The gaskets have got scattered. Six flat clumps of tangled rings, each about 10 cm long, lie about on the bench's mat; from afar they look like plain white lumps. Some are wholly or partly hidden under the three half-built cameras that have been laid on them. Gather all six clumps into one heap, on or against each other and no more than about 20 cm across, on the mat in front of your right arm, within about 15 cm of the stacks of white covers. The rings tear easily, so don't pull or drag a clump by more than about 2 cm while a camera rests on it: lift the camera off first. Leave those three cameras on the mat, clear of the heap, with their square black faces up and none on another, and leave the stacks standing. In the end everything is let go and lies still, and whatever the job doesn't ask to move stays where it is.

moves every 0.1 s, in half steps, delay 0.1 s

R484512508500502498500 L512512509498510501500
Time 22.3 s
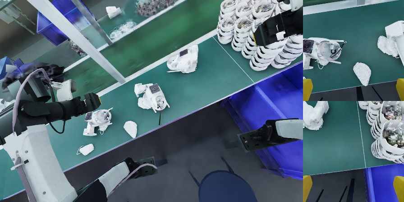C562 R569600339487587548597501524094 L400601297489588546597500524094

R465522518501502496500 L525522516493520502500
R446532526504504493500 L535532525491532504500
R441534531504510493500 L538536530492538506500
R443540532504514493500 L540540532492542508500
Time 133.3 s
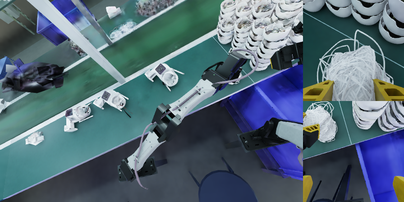C562 R587620325497592538600499509093 L555659351544565562581501442038

L500498500502500499540
L500498500500500498540
L497502497500500502540
L495500497500500502519
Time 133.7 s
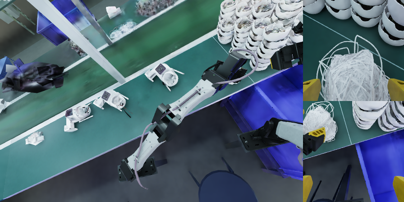C562 R587620325497592538600499509093 L555659351544564563581500442078

L497480497502500499512
L497454497505500495500
L492418492506500491500
L483388484508500492500
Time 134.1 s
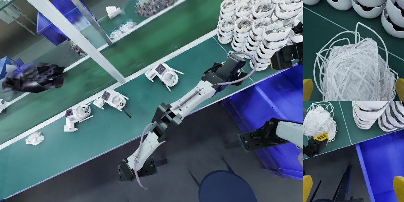C562 R587620325497592538600499509093 L554663350542567561581501442093

L473380475508500492500
L465390467506500491500
L459414463503500495500
L460432462
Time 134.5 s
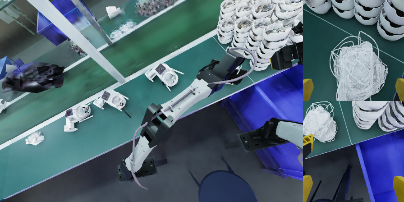C562 R587620325497592538600499509093 L548649345543565562581501442093

L472450471
L482458481
L491464487
L493466488503500497500
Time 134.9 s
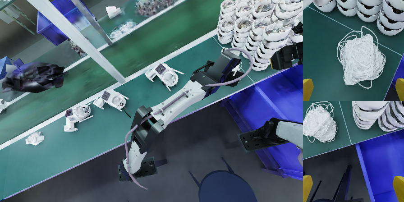C562 R587620325497592538600499509093 L543645341543566562581501442093

L493464488
L494462490
L498464491503500495500
L501466494503500495500
